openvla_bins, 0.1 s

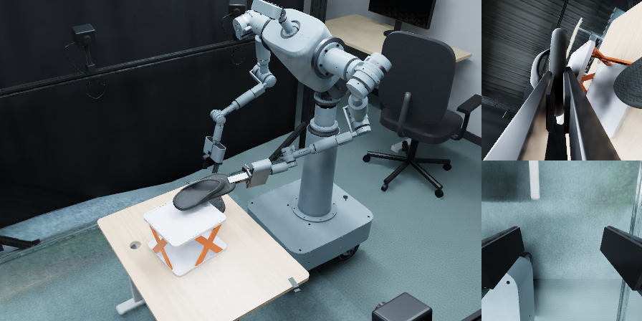R -172 58 2523, -22 88 41, -56 -46 69, 88. L -43 88 1977, -90 22 -36, -17 59 79, 6. Base. Head 0 70. Camera 1411, 0 -83 -56

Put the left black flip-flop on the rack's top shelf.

128 128 128 128 128 128 252 111 134 125 114 132 118 0 128 128 128 128 128
